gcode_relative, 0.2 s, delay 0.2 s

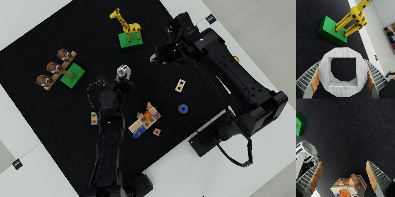R 427 -197 194, 29 47 -83, -42 -72 -55, 67. L 477 -44 158, 66 -64 -39, -25 -67 70, 58. Camera 294 -49 833, 5 -3 -100, -57 -82 0

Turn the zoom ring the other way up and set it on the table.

T1 G91 G1 X-6.3 Y-20.3 Z-4.7 A-4.9 B-0.1 C1.6 S65.9
T2 G91 G1 X-0.7 Y-12.2 Z-7.9 A4.8 B0.1 C-2.6 S35.1
